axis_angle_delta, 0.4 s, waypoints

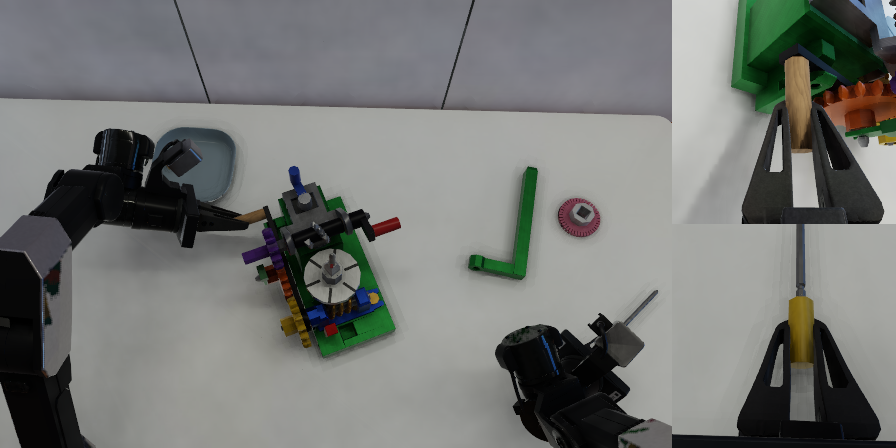R 246 -366 35, 57 -65 -51, -73 -68 6, 15. L 401 155 79, 5 -92 -40, -72 -30 62, 15. Camera 71 4 894, 38 1 -93, 3 -100 0

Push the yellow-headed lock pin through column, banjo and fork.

right position: 3.5 2.8 5.4; rotation: -0.20 -0.37 0.91 15.2; gripper: 0.0
left gripper: 0.0
